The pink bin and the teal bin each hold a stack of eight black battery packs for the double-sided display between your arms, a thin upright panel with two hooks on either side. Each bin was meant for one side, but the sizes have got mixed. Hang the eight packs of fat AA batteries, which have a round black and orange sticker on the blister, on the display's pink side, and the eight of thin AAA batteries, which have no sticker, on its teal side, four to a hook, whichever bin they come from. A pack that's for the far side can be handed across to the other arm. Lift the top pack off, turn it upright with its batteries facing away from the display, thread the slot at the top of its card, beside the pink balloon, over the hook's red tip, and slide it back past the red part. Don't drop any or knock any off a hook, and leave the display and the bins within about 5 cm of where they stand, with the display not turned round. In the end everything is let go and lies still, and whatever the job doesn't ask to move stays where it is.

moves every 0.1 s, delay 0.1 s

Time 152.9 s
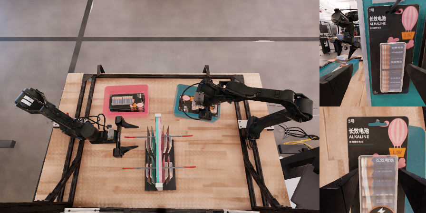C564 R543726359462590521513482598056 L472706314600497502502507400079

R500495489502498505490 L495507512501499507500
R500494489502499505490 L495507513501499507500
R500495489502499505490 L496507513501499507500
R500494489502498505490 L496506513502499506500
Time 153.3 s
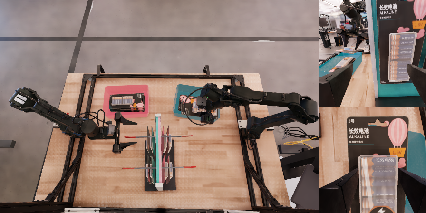C564 R543724354455586523511480597056 L470709320600507503503510401079

R499494489502498506490 L496506513501499506500
R500495489502498506490 L496506513501499507500
R500495490502498506490 L496507513501499507500
R500495489502498506490 L496507512501499507500
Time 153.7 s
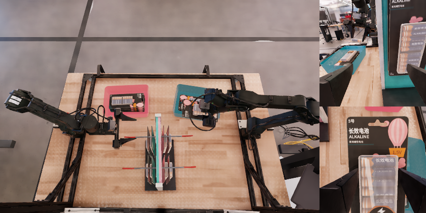C564 R542722350448582524510478597056 L468712325599516505503512401079

R500494489502498506490 L496506512501499507500
R500494489502498507490 L496505513501498507500
R499494489501498507490 L496506513501498507500
R499494488501498507490 L496506513501499508500
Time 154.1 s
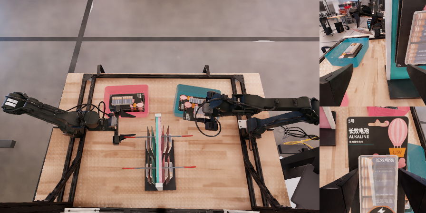C564 R542720346441577525509476597056 L467714330597525507504513401079

R500495489501498507490 L496507513501499508500
R500494489501497507490 L496506513500499508500
R500494489500497507490 L496506513500498508500
R500494488500497507490 L495506513500498508500
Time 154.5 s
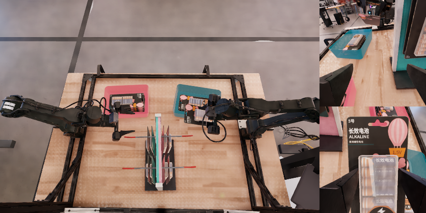C564 R542718342434571524509475596056 L465717335593535509504515401079

R500495489501498507490 L495506512500499508500
R500495489501498508490 L496506513501499508500
R500495489500497508490 L496506513500499508500
R499494488500497508490 L495507513500498509500
